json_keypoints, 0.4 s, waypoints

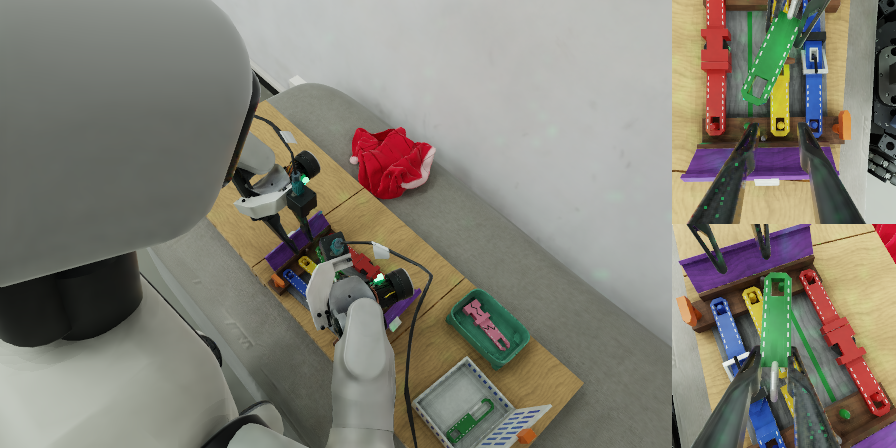R 257 5 108, 35 68 -64, 90 -43 3, 17. L 262 78 120, -1 -60 -80, -100 1 1, 27. Camera 22 -224 755, 40 38 -84, 69 -73 0
{"right": {"points": [215.3, -76.6, 185.3, 240.3, 13.5, 107.8, 274.0, -2.5, 109.0]}, "left": {"points": [263.5, 149.6, 216.4, 238.8, 78.1, 120.4, 286.0, 77.8, 120.0]}}

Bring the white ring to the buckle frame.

{"right": {"points": [246.4, -66.3, 175.2, 249.2, 28.0, 100.4, 269.0, 25.3, 100.4]}, "left": {"points": [264.1, 150.1, 216.2, 238.4, 78.1, 120.5, 286.5, 77.9, 119.9]}}
